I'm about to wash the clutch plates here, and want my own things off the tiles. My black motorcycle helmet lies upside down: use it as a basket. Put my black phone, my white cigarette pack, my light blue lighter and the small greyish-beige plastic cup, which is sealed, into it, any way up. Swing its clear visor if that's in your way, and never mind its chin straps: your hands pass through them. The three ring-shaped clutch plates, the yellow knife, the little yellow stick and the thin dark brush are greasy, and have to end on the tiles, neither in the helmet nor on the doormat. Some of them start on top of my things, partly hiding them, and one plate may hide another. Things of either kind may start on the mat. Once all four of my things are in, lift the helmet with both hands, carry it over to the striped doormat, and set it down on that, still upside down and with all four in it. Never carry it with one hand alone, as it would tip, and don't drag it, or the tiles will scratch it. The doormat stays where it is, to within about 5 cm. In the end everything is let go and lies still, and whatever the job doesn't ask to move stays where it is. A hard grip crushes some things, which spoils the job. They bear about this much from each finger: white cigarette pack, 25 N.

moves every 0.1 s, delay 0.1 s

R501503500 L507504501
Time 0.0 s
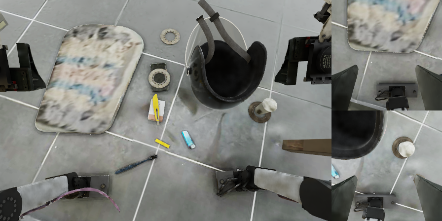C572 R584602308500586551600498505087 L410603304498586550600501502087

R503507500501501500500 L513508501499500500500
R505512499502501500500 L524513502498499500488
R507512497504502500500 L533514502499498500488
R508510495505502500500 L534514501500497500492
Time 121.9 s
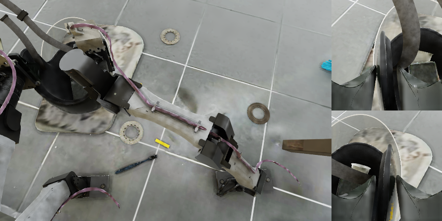C572 R444619339470523593596508528030 L396619328482527595598499519031

R502515501 L502508500
R503513501 L502508500
R503511501 L503506500
R503511501 L503506501
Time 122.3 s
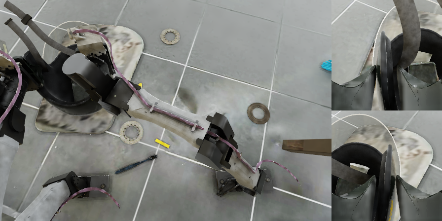C572 R444623339471522593596508528030 L395621328481527595598500520031

R504511501 L503507500
R504512500 L503509500
R504513500 L503511499498500497490
R504512500498499498490 L503510499498500497490
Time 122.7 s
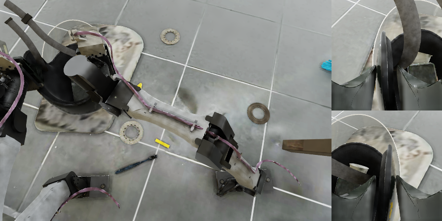C572 R444623339471521593596508528030 L395621328481525595598500519031

R503512500498499498490 L503510499498500497490
R503512500498499497490 L503510499498500497490
R503511500498499497490 L503510499498500497490
R503511500498499497490 L503510499498500497490
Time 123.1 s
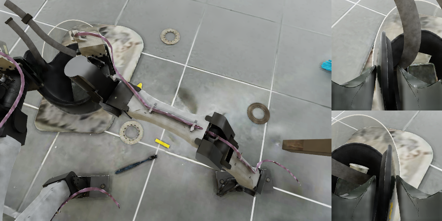C572 R444623339471521593596509527030 L395621328481525595598500519031

R503511500498499497490 L503510499498500497490
R503511500498499497490 L503509499497500497490
R503510500498499497490 L503508499498500497490
R503509500498499497490 L503508499498500497490
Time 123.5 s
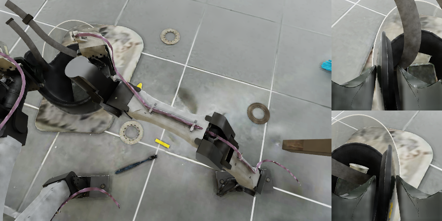C572 R444624339471521594596509527030 L395622328481524595598500519031

R502508500498499497490 L502508499497500497490
R502508500498499497490 L502508499497500498490
R502508500498499498490 L502507499498500498490
R502508500498499498540 L502507499498500498540
R502508500498499497540 L502507499498500498540
R502507500498499498539 L501509498497499497538
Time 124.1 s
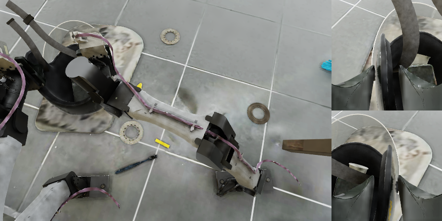C572 R445625339472522593596506528067 L397620328484522596599499516068

R499506499498499501508 L498514497495497498507
R498504498 L496514497495497498500
R497503498 L496511498496497499500
R498501499 L496509499497497499500
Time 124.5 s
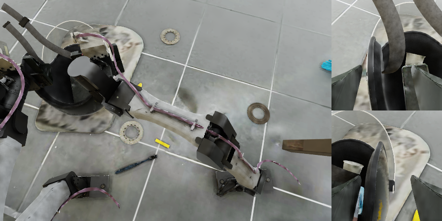C572 R445626339471523593596505529075 L397621328485524596599498516074

L497507500497498500500
R500498496 L498505497
R501496494 L499501495
R503490487 L501491488
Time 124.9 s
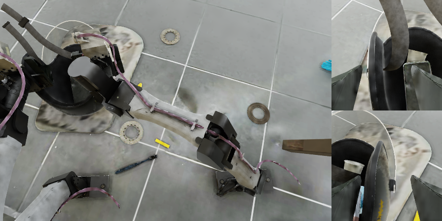C572 R445626339471524593596506528075 L396624327483528595598497518074

R504485480 L503482481
R507478474 L503469475504500502500
R506473468 L503460473505500502500
R505469467 L503454475505500502500
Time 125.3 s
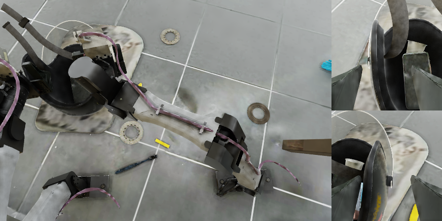C572 R448620333470524592595507529075 L397621319482531593598497520074

R505467470 L504450478506501502500
R504475478 L504458484505502503500
R501480485 L503468489505502502500
R499486491 L503481495503502502500
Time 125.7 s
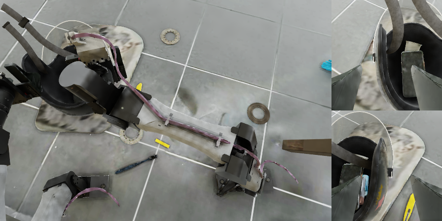C572 R451613326470525592595506529075 L398609313481528594598497521074

R498487494502502502500 L502488497502502502500
R497487495502502502500 L502489498502502502500
R497487495502501502500 L502489499503502502500
R496487495502501503500 L502488499503502502500
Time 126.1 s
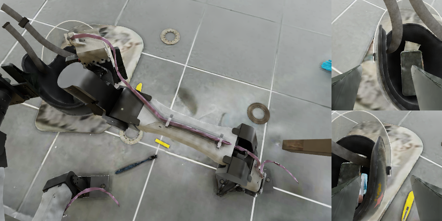C572 R451613326471525592596505528075 L398609312481529594598497521074

R496489495502501502500 L502489499503502502500
R496490496 L501490499503502502500
R498495498 L500494499502502502500
R499502500 L500497500
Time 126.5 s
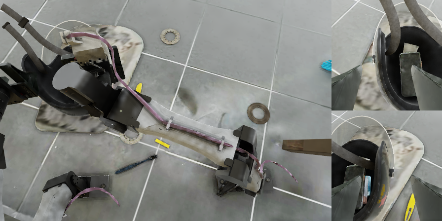C572 R450608324471522593596508528075 L399607312482527595598497520074

R500506501 L500498501
R499506501
R498506501
R499505501
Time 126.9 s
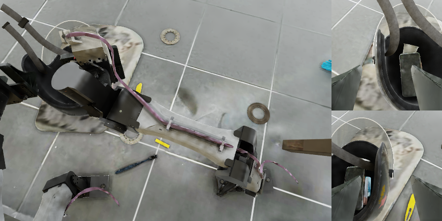C572 R450608324472522593596507527075 L399606312483526595598498518074

R498505501
R498505501
R498505501
R498505501
R498505501
R499505501
R499504500
R500503500
